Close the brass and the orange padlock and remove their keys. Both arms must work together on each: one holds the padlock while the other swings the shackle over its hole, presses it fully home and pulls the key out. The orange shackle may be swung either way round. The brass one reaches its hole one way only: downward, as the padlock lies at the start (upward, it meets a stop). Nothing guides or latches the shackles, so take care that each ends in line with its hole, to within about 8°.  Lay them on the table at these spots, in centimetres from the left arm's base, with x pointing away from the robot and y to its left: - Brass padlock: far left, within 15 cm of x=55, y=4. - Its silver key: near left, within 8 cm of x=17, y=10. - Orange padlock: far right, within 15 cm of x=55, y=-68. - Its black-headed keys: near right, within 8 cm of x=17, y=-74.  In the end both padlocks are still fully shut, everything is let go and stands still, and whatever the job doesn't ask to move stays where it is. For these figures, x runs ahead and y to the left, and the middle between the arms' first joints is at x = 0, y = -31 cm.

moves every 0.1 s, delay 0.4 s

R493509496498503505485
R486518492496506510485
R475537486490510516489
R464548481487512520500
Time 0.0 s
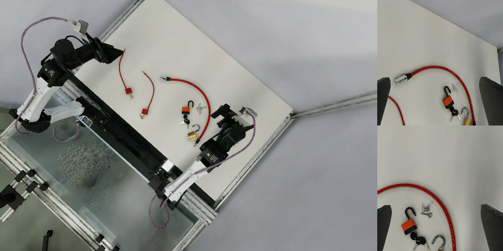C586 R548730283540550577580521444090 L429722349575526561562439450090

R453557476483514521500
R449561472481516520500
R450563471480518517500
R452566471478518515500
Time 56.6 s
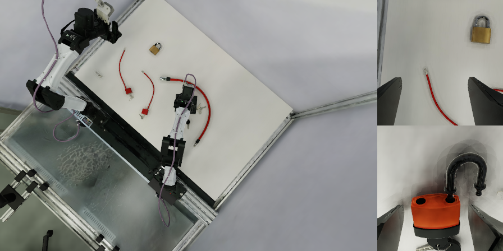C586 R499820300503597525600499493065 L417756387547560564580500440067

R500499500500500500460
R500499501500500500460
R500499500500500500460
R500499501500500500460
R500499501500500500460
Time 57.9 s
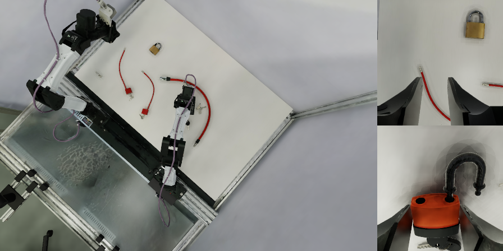C586 R498819298502598521600499493046 L420757383551563559577499436017

R472435532545472486490 L540499424488532500500
R462449527548468484490 L539500424487531501500
R459459526550467481490 L538502427487530501500
R460457532553468480490 L538504431487528502500
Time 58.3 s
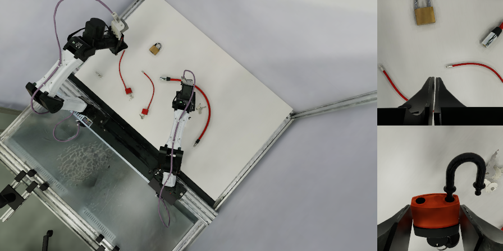C586 R499800303504593538600495500046 L433756364565566539557492418000

R464451537556471479490 L535508440488525503500
R465444537558473478490 L534509445489522503500
R467444532556476479490 L531512454491517502500
R468446527554478481490 L528515461492513501500
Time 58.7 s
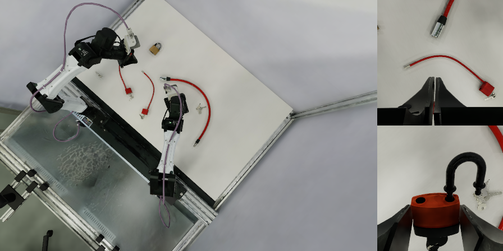C586 R489789302499573568595479524046 L446752343574566514531485406000

R473453522546482485490 L523520469493509502500
R476458518540486488490 L522522475494506501500
R482463516531490491490 L517522481495504501500
R485471514524493494490 L513523485496502502500
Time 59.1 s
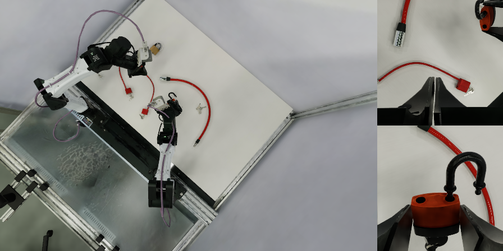C586 R479786305488544589581453534046 L456753328574567495512479403000

R489478511517495496490 L507521491496501503500
R492482509513497498490 L505518495497501503500
R493486507511497499490 L503517497497501503500
R493489506509498499490 L502518497497501504500
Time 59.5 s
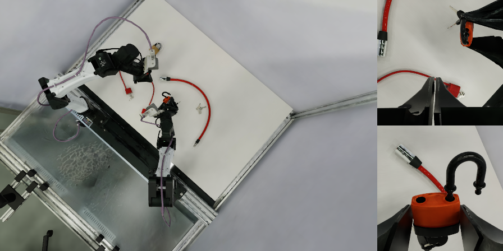C586 R474781308480521596571436529046 L461756322573567489506477403000

R493490506508498499490 L502517497497501504500
R494491505507498500490 L501517497497501504500
R496488505507499500490 L501515496497501503500
R499485504508500500490 L500510496498501502500
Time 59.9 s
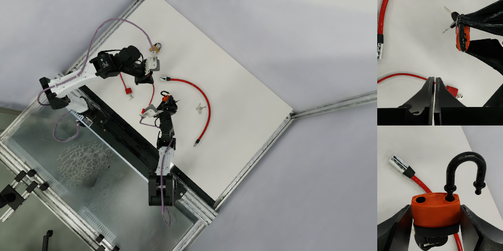C586 R474778309478516596570433526046 L463756321574567488506476403000

R500485503507500500490 L501503496
R500489502505500500490 L501498498
R500494501 L501498499
hold
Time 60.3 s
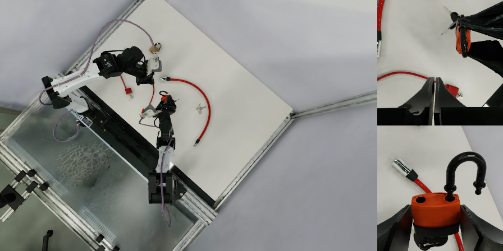C586 R472779310477514596569432527046 L463760321571569487507475403000

hold
hold
hold
hold
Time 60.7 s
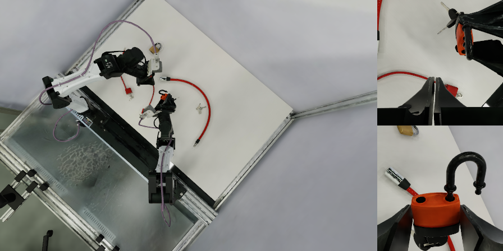C586 R472776310477509597569431523046 L463761320571569487507475403000

hold
hold
hold
hold
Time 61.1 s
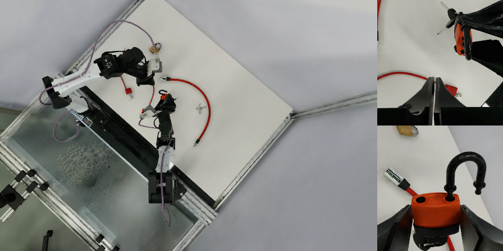C586 R472775310477508597569431523046 L463761320571569486506474404000

hold
hold
hold
hold
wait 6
